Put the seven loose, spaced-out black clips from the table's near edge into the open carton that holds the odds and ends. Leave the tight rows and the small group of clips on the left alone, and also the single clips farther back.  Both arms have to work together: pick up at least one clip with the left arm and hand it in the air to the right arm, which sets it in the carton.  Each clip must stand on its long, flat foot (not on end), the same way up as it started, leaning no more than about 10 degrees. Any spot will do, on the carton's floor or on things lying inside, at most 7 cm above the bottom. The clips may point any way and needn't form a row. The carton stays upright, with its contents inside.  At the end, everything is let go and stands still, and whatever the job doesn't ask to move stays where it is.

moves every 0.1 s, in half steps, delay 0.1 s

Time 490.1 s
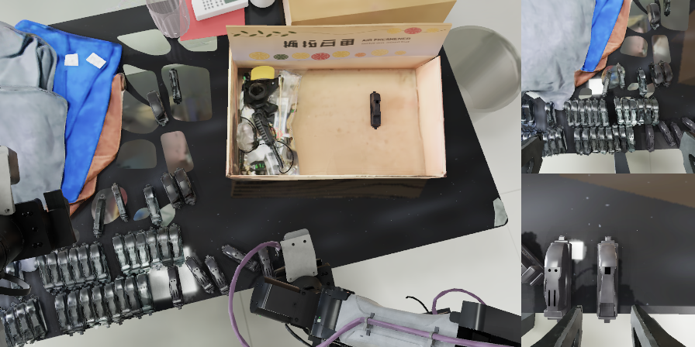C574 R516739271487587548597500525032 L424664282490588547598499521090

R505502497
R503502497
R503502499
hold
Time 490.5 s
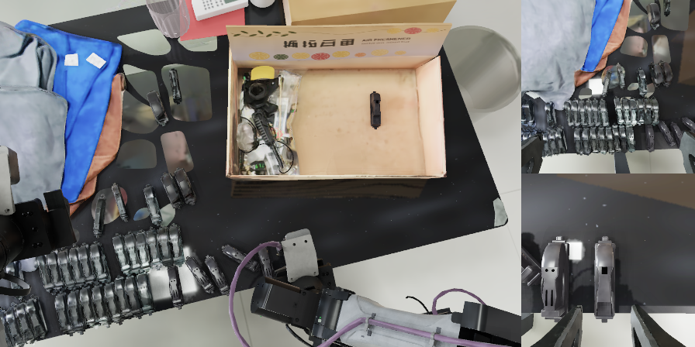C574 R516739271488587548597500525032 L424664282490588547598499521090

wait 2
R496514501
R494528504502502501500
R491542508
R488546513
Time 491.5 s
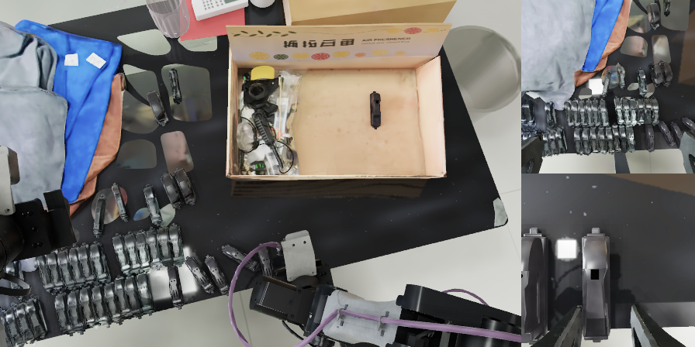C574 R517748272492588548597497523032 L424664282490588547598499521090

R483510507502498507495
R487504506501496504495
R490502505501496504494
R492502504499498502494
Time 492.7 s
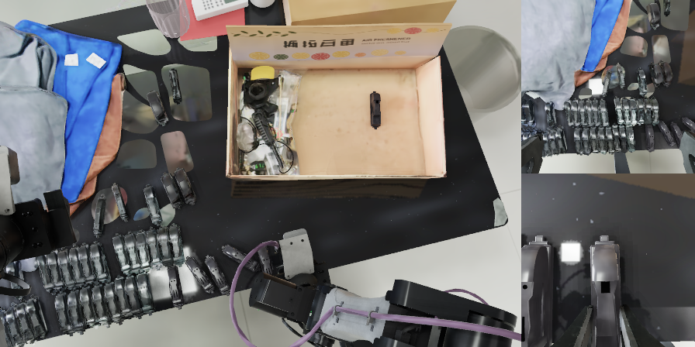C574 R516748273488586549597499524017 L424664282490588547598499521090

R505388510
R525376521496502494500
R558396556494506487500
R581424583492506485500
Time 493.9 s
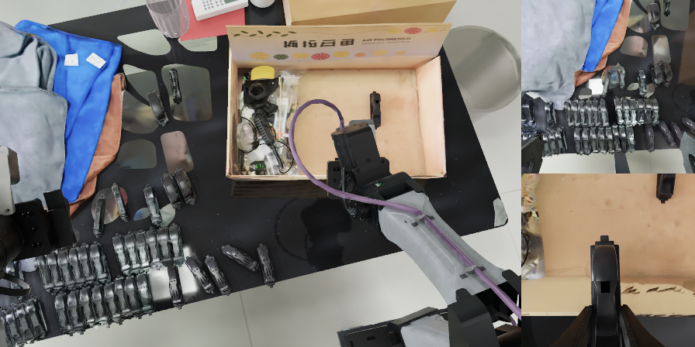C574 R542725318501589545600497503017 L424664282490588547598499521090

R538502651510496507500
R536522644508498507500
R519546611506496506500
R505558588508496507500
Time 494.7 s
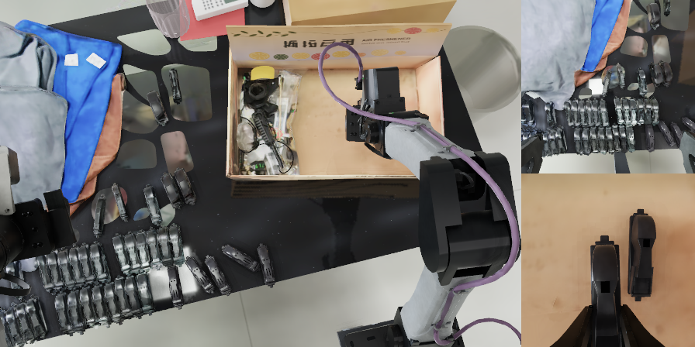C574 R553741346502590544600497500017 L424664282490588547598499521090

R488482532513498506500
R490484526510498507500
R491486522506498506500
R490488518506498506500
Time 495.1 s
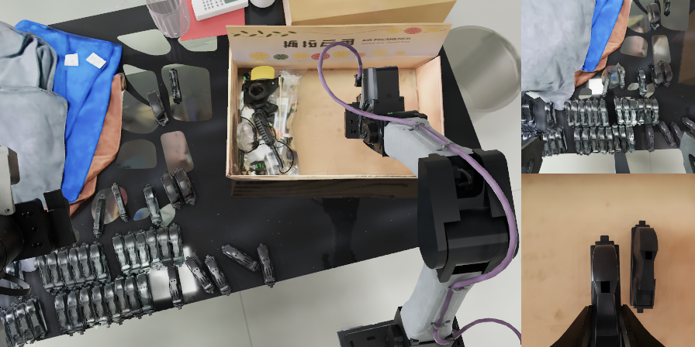C574 R552740348501588547600498500017 L424664282490588547598499521090

R493490517505498504500
R496496507
R497498503
hold
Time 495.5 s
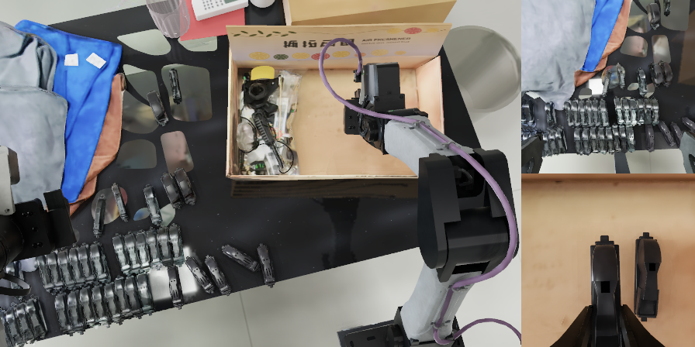C574 R552739350499587549600500501017 L424664282490588547598499521090

hold
hold
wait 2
R501514503
R504526506
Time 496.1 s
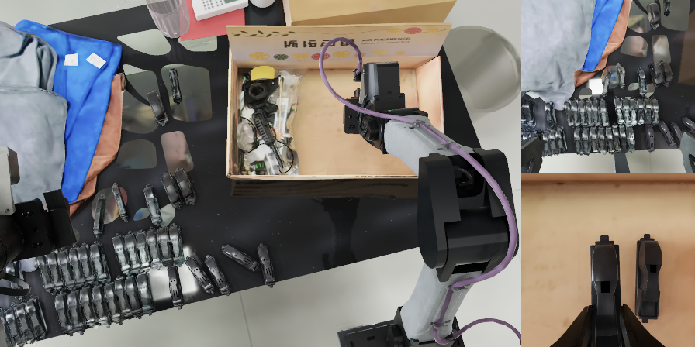C574 R551739350499587549600500501017 L424664282490588547598499521090

R503538509
R505542512
R502534513
R501526515
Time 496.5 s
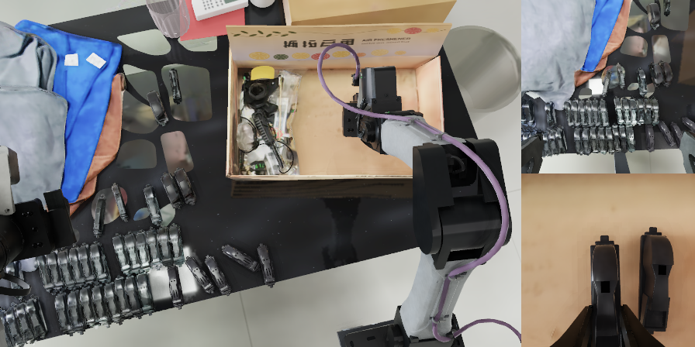C574 R552746350500588547600500501017 L424664282490588547598499521090

R500516515
R500510515
R501506509502502501514
R501504503500502500511
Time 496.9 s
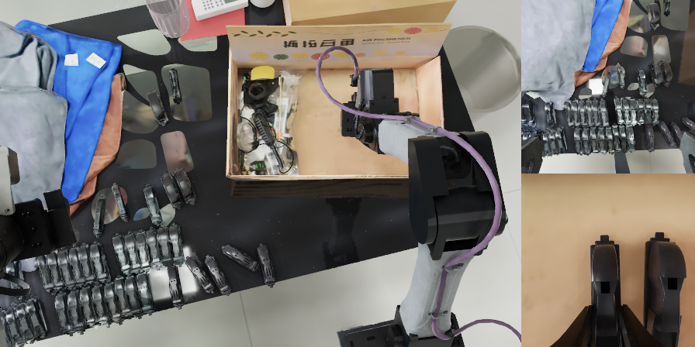C574 R552749352499587549600500501019 L424664282490588547598499521090

R501504498500502500506
R503504499
R503504499
R501504496
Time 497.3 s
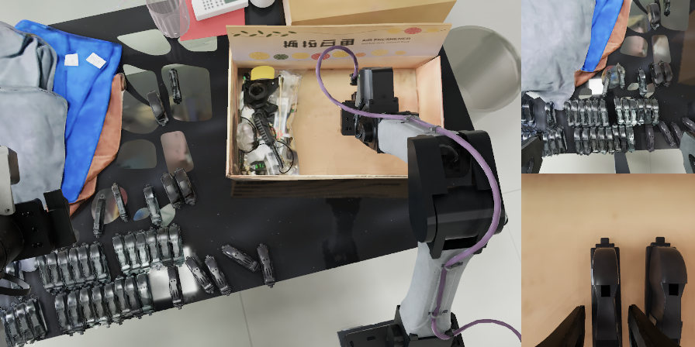C574 R552749353499587549600500501029 L424664282490588547598499521090

R503482490
R503460484
R499426470
R496392459
R482374431500498500505
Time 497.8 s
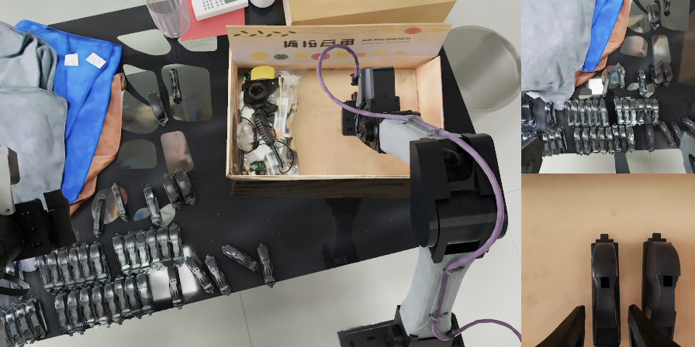C574 R552745351499587549600500501029 L424664282490588547598499521090

R470380404498496499505
R450424367492494499500
R436460347490492499500
R432490340488492498500
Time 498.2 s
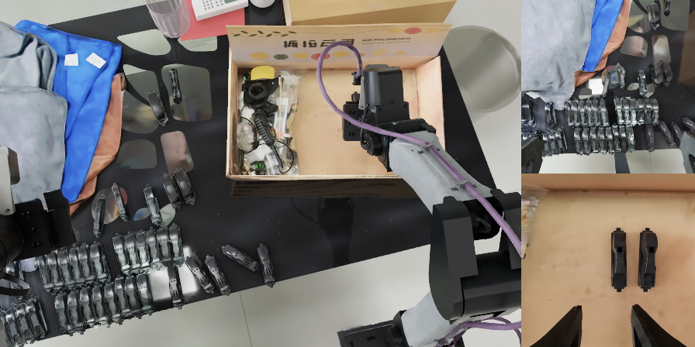C574 R548726343497585553600501504033 L424664282490588547598499521090

R437500343490494497500
R438498352495496496500
R441498357499498497500
R445498358499500497500
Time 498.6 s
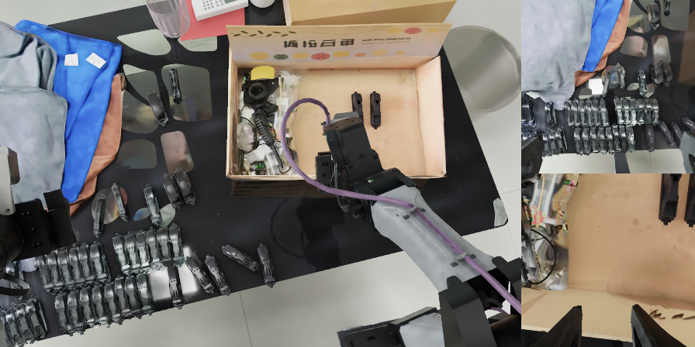C574 R533725316492587549599501514033 L424664282490588547598499521090

R449500358499502497500
R455500360499504496500
R458504361499506496500
R464506363500510494500
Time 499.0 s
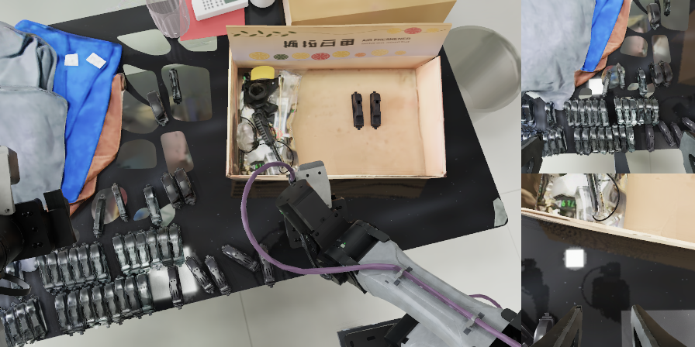C574 R518724293486587548597503524033 L424664282490588547598499521090

R469508366500512494500
R473524380502512492500
R473536399504514493500
R479552441508516496500
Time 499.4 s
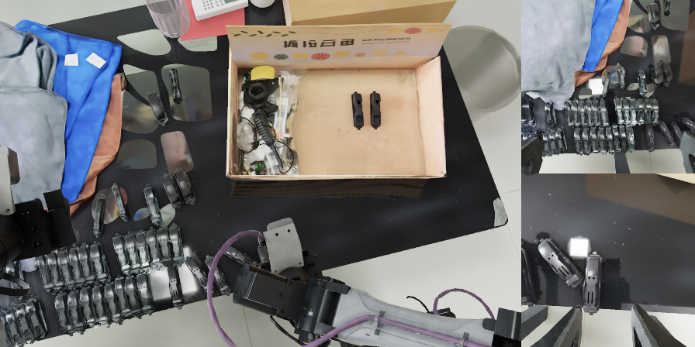C574 R509726272484588545595502530033 L424664282490588547598499521090

R485560476508516501500
R492550506509516505500
R497544516508512507500
R505524516509508505500
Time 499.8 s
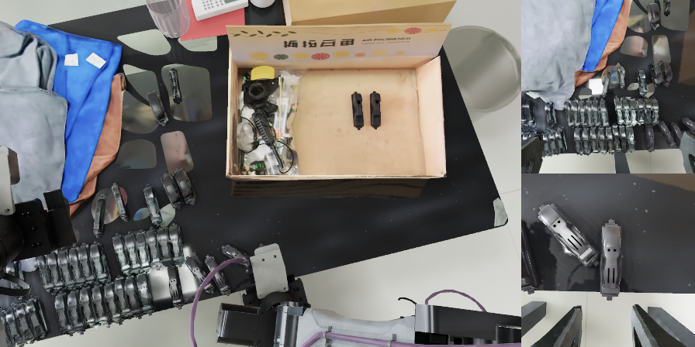C574 R504737263489589545596499526033 L424664282490588547598499521090

R506508513510504503500
R511498512508504501500
R515498511509504499500
R520500509508504496500
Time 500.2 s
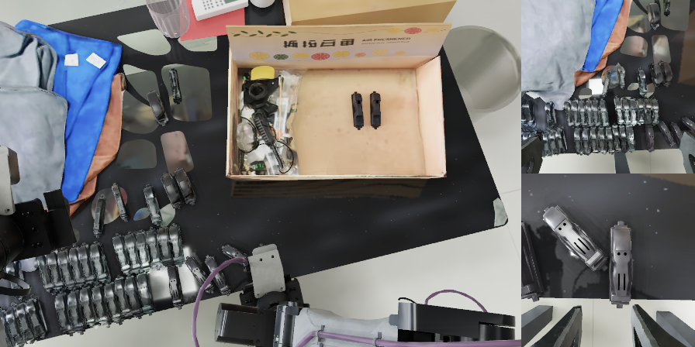C574 R502739264486588545597502526033 L424664282490588547598499521090

R522500509508504494500
R521500507506502494500
R515498505504502495500
R510498501
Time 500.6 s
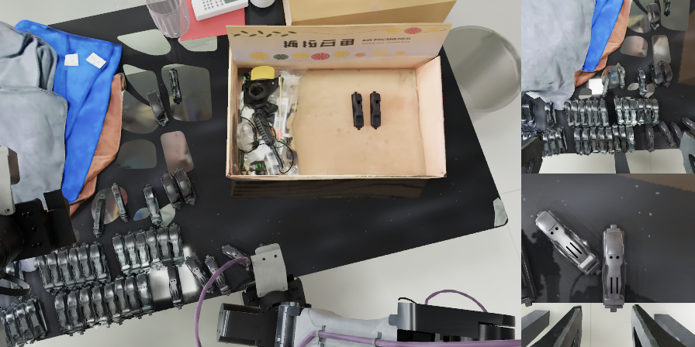C574 R503740265487587548597501524033 L424664282490588547598499521090

R506498500
R504498499
hold
hold
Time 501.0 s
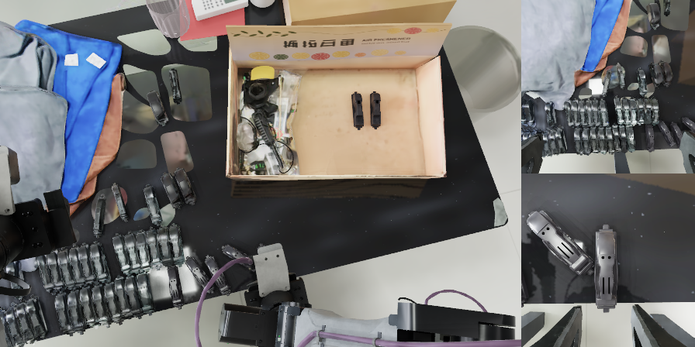C574 R505740265489587549597499524033 L424664282490588547598499521090

hold
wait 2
R497514503
R496526507499500502500
R493540510
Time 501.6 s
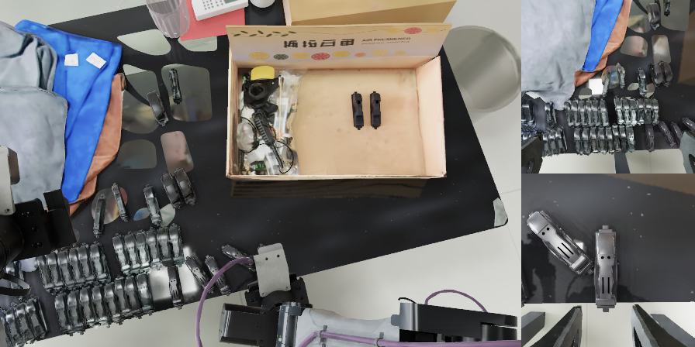C574 R505740265489587549597499524033 L424664282490588547598499521090

R492550512
R488546511
R484540510
R483530507500498506500
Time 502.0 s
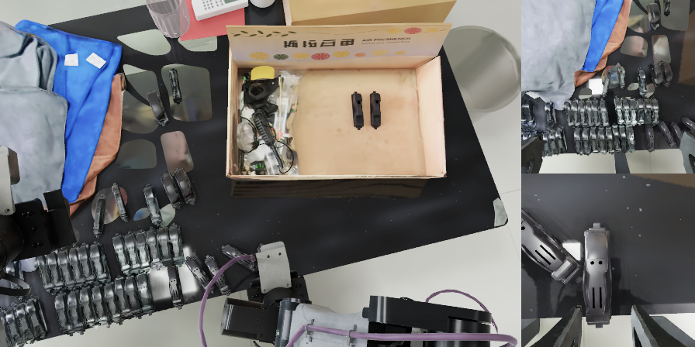C574 R506746267491587549598498522033 L424664282490588547598499521090

R484526505
R489518503499496504495
R491512501499496502495
R494508500498496499494
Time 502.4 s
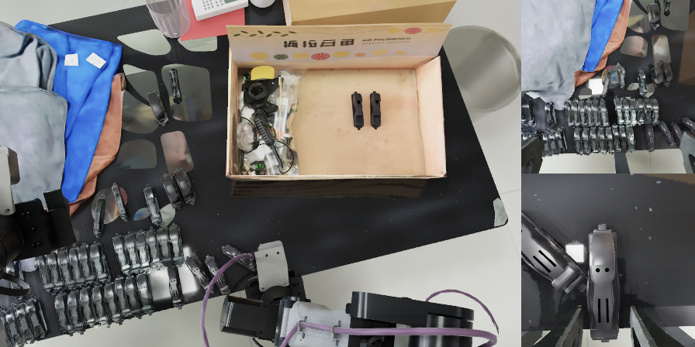C574 R504749268489586549598500522030 L424664282490588547598499521090

R494508498498498499494
R496510499498498499494
R496508499498498499494
R496508499498498499494
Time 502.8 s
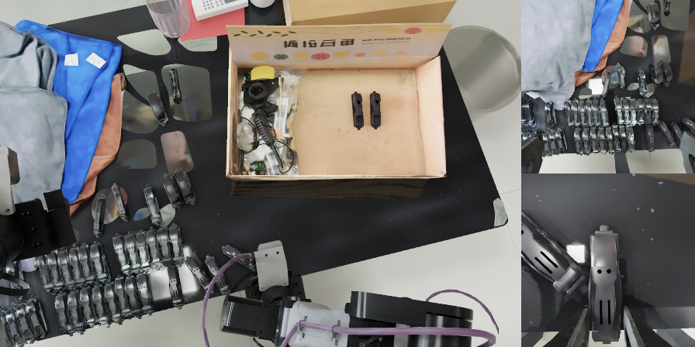C574 R504749268488586549598500522022 L424664282490588547598499521090

R496504499498498499494
R497488497498498499494
R497476497498498499494
R497446495498500499495
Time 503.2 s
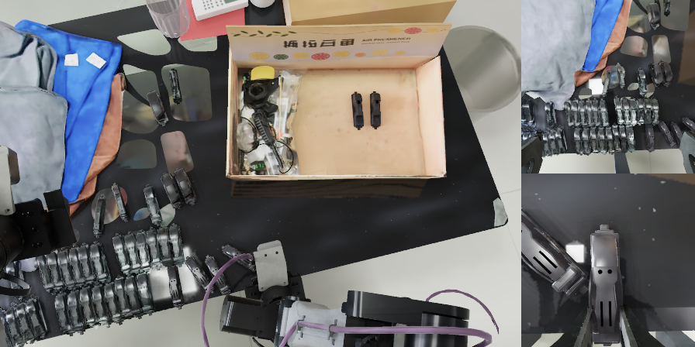C574 R504749268489586549597499523017 L424664282490588547598499521090

R495420496499500502495
R500388506499500504507
R514374515
R543386549498504493500
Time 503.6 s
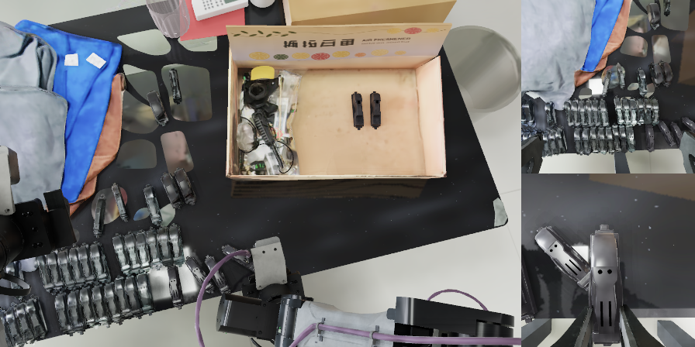C574 R502737269485586549597503523017 L424664282490588547598499521090

R563404579497506489500
R580446603496506486500
R580474612495502488500
R570488617496496492500
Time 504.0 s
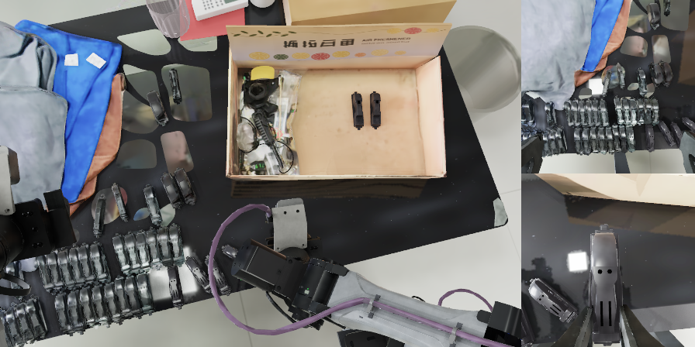C574 R512724284492586550599502512017 L424664282490588547598499521090

R553490622499494497500
R540486630501492503500
R531484640504490506500
R529478646508492509500
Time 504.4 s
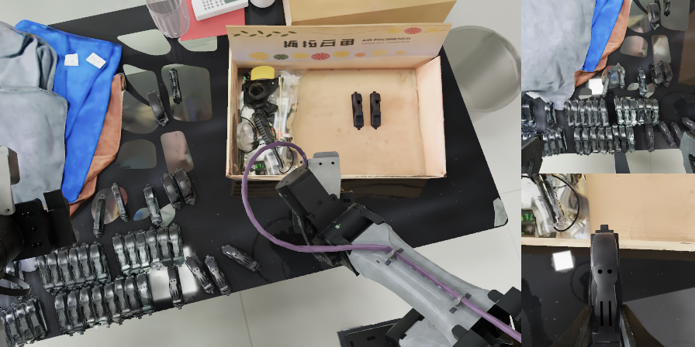C574 R527725303501589546600497505017 L424664282490588547598499521090

R530478648508492509500
R532480649508494509500
R536484650508494507500
R533506641508496507500
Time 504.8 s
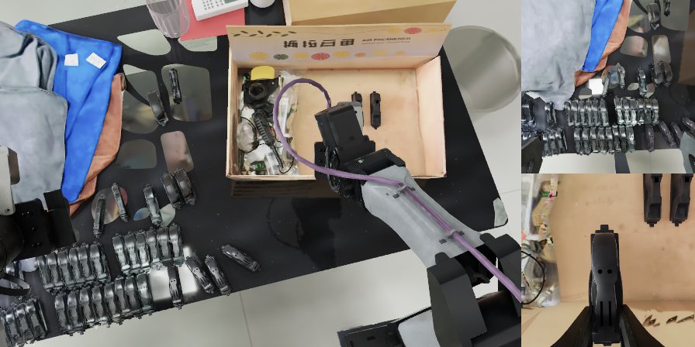C574 R537725326502589545600498501017 L424664282490588547598499521090

R528526631509496505500
R511548602509494505500
R500556580509494505500
R488542557510494507500
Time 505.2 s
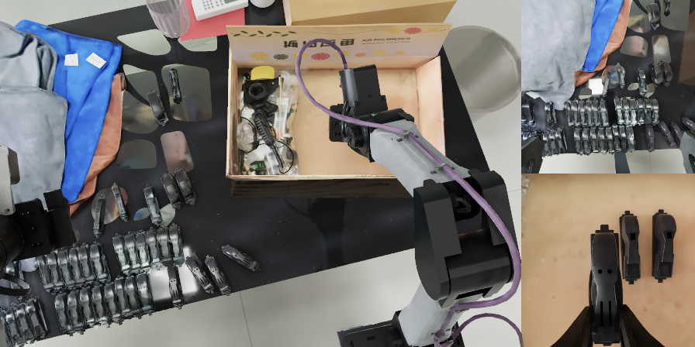C574 R544732342503589545600498498017 L424664282490588547598499521090

R484528550512496508500
R484500543515496507500
R485486539515498507500
R485478533513498506500
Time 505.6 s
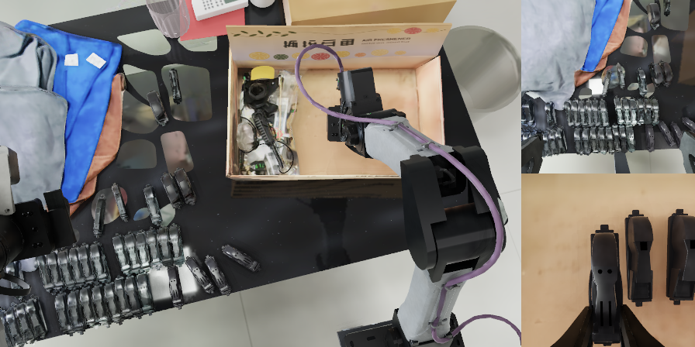C574 R544742346502590544600498500017 L424664282490588547598499521090

R486480529511498506500
R488482524509498505500
R489484522509498505500
R490488518507498504500
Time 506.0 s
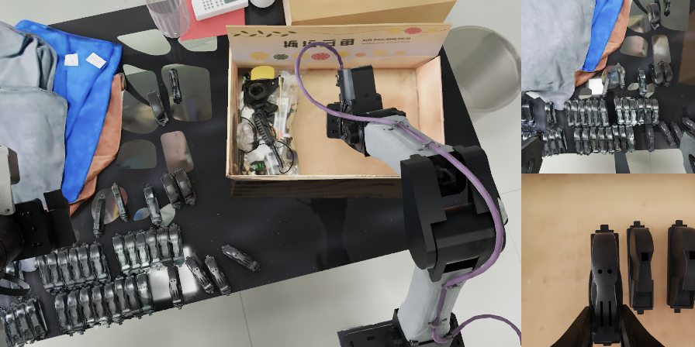C574 R544741348501589547600499500017 L424664282490588547598499521090

R492492512
R496496505
R497498501
hold
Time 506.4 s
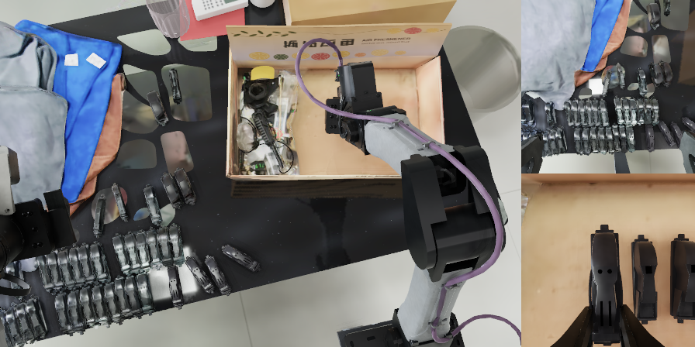C574 R543739350499587549600500501017 L424664282490588547598499521090

hold
R503518503
R504534506
R505548510
R505552510
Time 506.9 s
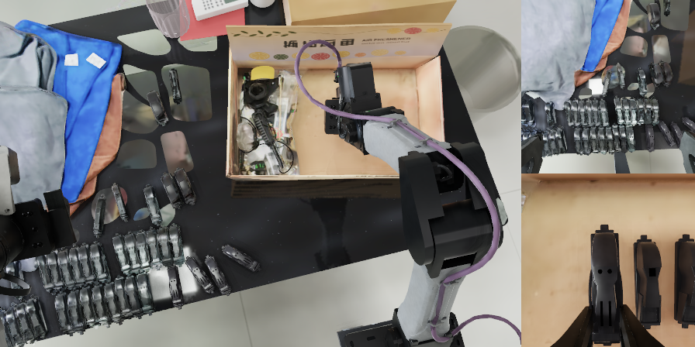C574 R543741350499587549600501501017 L424664282490588547598499521090

R505538512
R502524513
R502508513504502499514
R504504508503502499511
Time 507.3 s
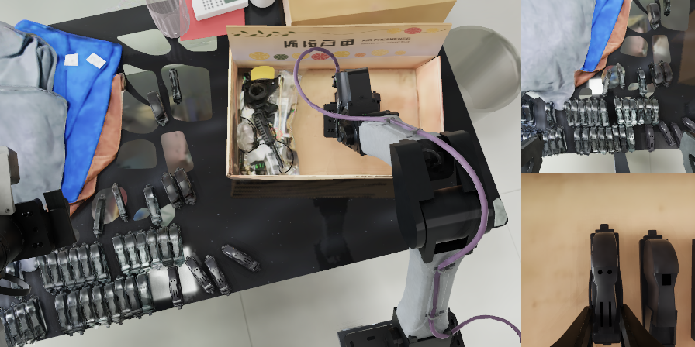C574 R543748352499588548600500502019 L424664282490588547598499521090

R505504504501502498506
R504502501
R504504499
R505506497
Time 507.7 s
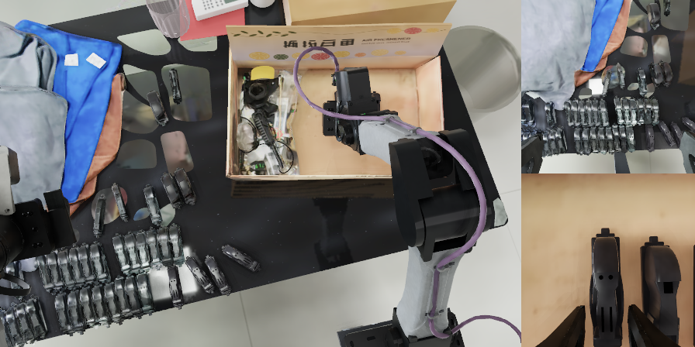C574 R543748352499587549600501502028 L424664282490588547598499521090

R503482490
R503458484
R501420471
R500380462500498500500
R484362432502490501505
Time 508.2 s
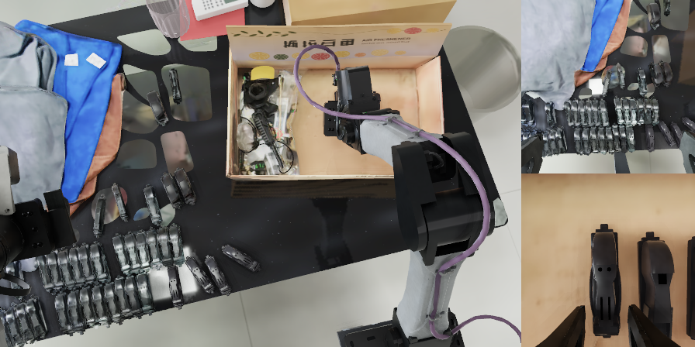C574 R543744351499587548600500502028 L424664282490588547598499521090

R471370400498480499505
R446420359490464497500
R427460340489452496500
R418494331487444496500
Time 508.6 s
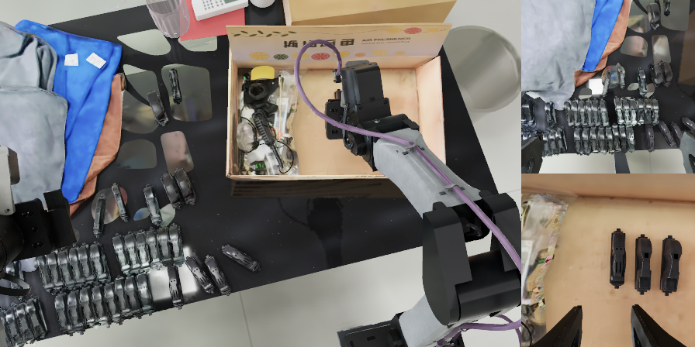C574 R538723340494585553599500511032 L424664282490588547598499521090

R417506333489442496500
R415502340492440498500
R415498345496440501500
R417498347497442501500
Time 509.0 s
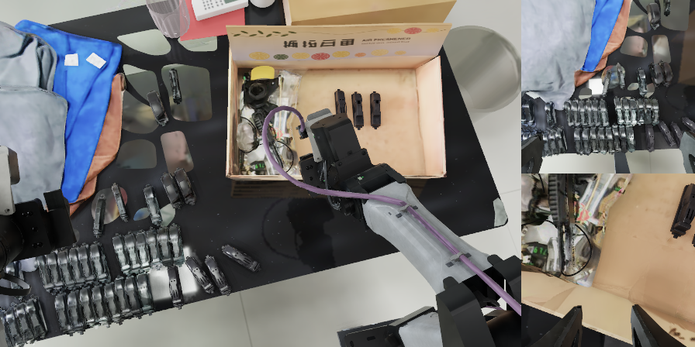C574 R526723318482587546593499537032 L424664282490588547598499521090

R421500347497442501500
R423504347496444499500
R427508348494444498500
R431532362495450496500
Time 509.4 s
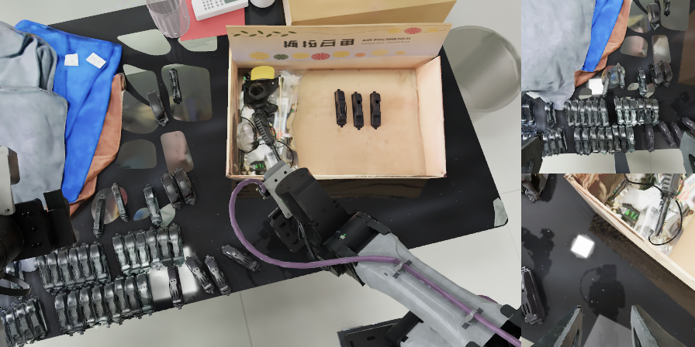C574 R510721296467586539576500565032 L424664282490588547598499521090

R437556377495456496500
R453580418496472499500
R462588456497486501500
R472572489
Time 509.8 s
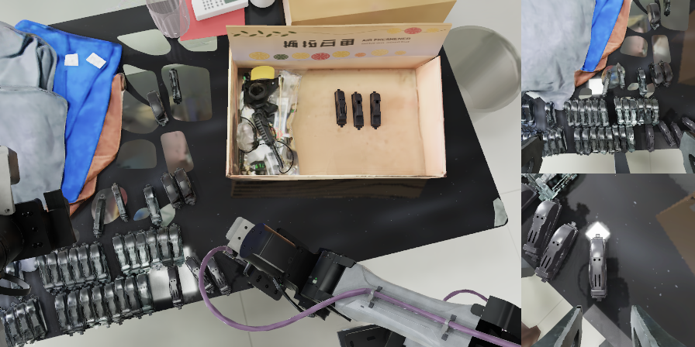C574 R498731274461589524552500585032 L424664282490588547598499521090

R473550504506502508500
R477520505507502511500
R486504504505502510500
R496498499504502508500
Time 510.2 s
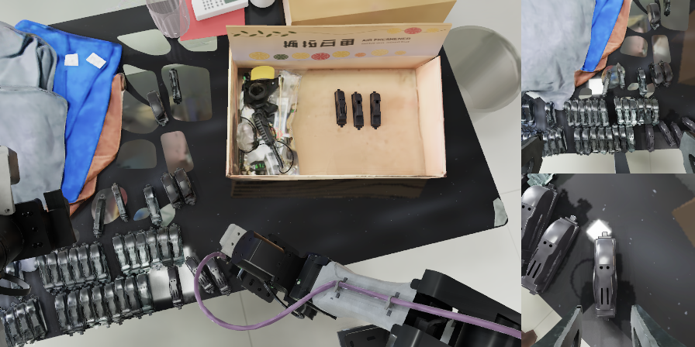C574 R495740274460588524552500586032 L424664282490588547598499521090

R504500495
R509504492
R509504492
R506502494
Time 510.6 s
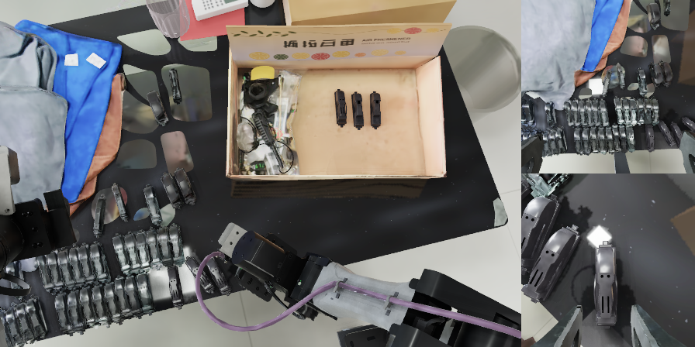C574 R494739274458587525552501586032 L424664282490588547598499521090

R503498497
R501496498
R500494500
R497494501
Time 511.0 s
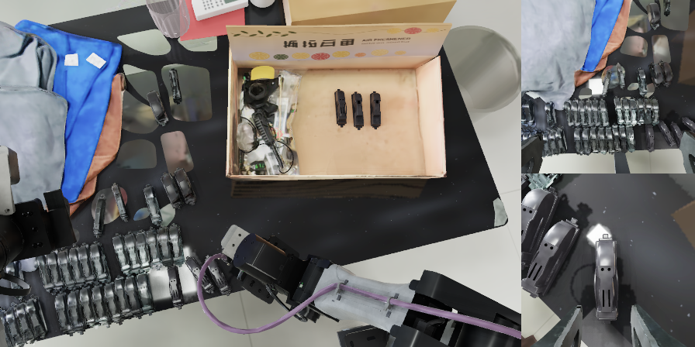C574 R495740273458587525552501585032 L424664282490588547598499521090

hold
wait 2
R497514501
R494526504499498497500
R492540506
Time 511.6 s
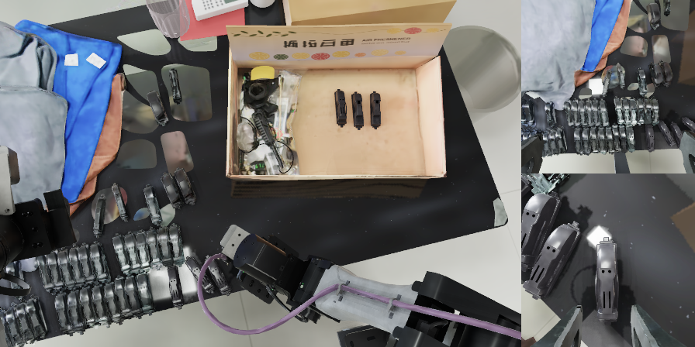C574 R494740274457587526552501585032 L424664282490588547598499521090

R492552506
R489544507
R487536508
R489526507
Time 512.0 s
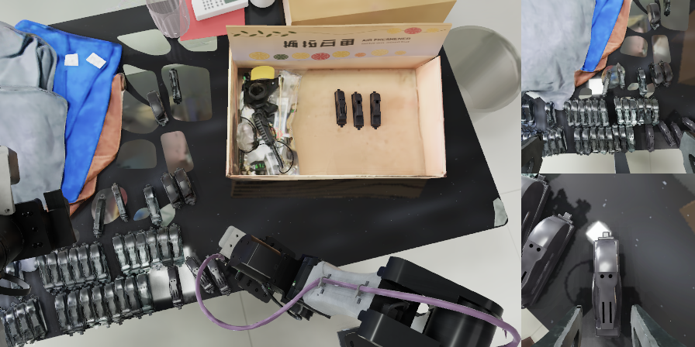C574 R494747274460588524552501585032 L424664282490588547598499521090

R492524506
R496518505502498501495
R499514502500498500495
R502512501501498498494
